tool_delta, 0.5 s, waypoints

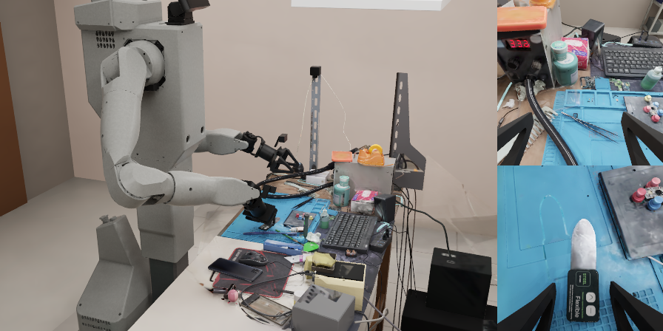R 63 868 1789, 32 76 56, 84 5 -54, 55. L 177 748 2026, 86 39 -31, -34 -2 -94, 89. Camera 894, 0 34 94, 100 0 0

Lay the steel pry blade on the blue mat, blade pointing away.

R497500511500500500501 L498501500
